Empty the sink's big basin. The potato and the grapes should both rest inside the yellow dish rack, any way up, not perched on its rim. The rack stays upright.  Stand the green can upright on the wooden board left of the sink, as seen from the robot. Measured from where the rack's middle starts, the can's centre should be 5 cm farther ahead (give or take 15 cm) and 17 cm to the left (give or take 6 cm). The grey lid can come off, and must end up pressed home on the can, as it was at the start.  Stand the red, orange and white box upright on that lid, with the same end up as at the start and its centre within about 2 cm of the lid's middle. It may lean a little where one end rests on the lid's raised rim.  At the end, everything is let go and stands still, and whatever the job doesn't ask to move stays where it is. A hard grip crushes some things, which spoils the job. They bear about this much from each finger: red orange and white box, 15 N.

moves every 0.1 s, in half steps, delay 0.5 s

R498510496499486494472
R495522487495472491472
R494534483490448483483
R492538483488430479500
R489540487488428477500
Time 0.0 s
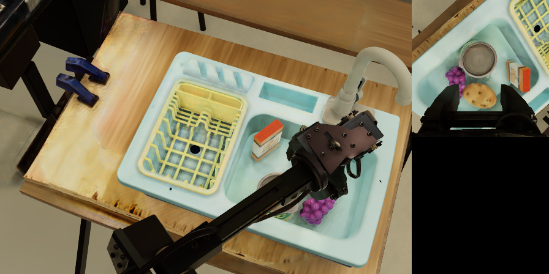C562 R536668326482597515450478583051

R489544489488430477500
R489542491491460489500
R490538495494488501500
R495522493
R497510494
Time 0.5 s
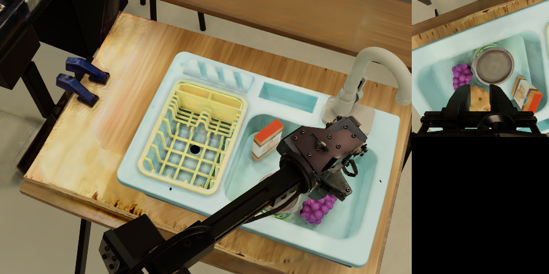C562 R536675324493600507419490558023

R495506493
R497506494
R496506496
R497506494
R498504496
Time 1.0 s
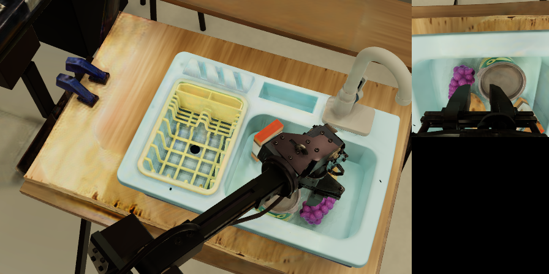C562 R535681323500600503407499537023

hold
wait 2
R498510500
R500520498
R498526500
R498528502
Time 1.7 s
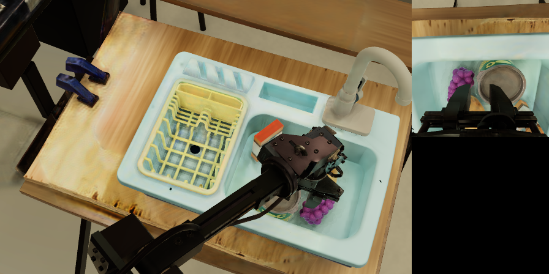C562 R535682323499600502407499537023

R498520502
R500514500
R498508502502500500477
R500504502502500500477
R498506500500502502489
R498504500500502502490
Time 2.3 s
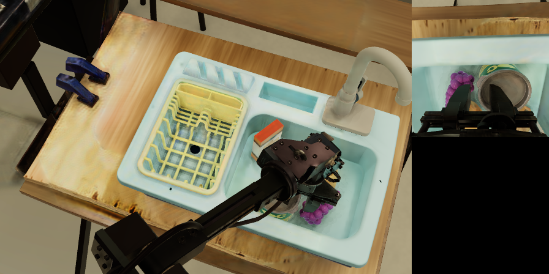C562 R535686323499600502407499537023

R498506498500500502490
R498506500500500502490
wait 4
R502480498500502498490
R506458499
R504424500
R502396502503504494491
R481396510505506492490
R458404520505508492490
R420428530503514494491
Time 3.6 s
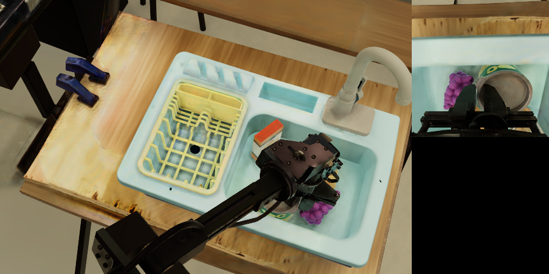C562 R535687323499600501407499536010

R391448539503518494491
R376460545505518494491
R372472547505520494490
R372472545505522494491
R369474542502524498491
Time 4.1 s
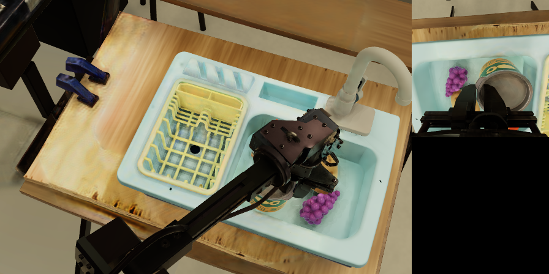C562 R529671324497600500409498542010

R370480544502524496491
R372488547504524496491
R371502542504522498491
R371512540502520498491
R381530537502518498491
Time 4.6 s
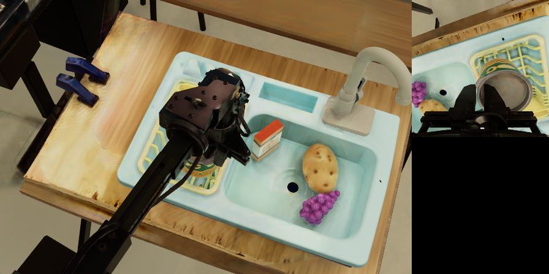C562 R502666334498600500423498564010

R385550536502514498490
R409572526502512498490
R428588518500508498490
R457580507
R477568504
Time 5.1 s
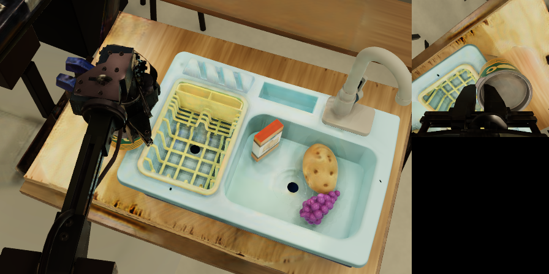C562 R476667342499600501442499582010

R492542501
R498524502
R498510504
R500502504
R500496504504502500520
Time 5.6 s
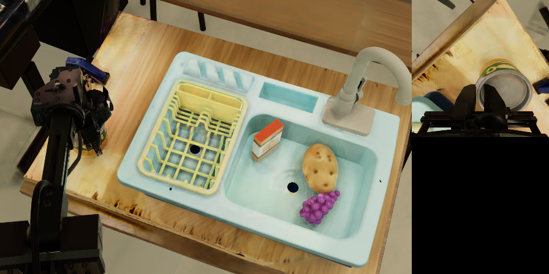C562 R456687348499600501452499588010

R500496502502502500520
R500494502502502500516
R500496502
R500496502
R502496502
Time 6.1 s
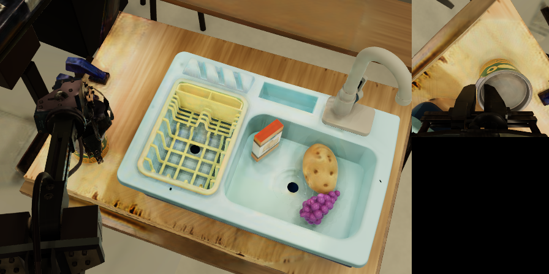C562 R455693349499600501451499587010

hold
hold
hold
hold
hold
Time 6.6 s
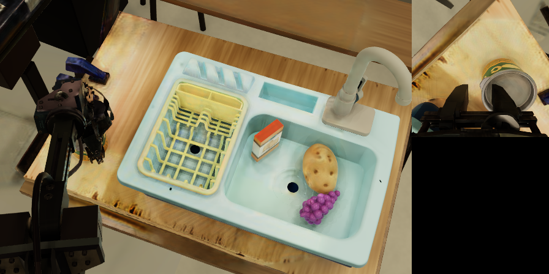C562 R455693349499600501452498588029

R500478504
R497458506504500500500
R514438503
R530420505504496500500
R568426505504496502500
R598438505504496502500
R628462504502498502500
R639480501500498502500
R643488497500500502500
R643488499500500500500
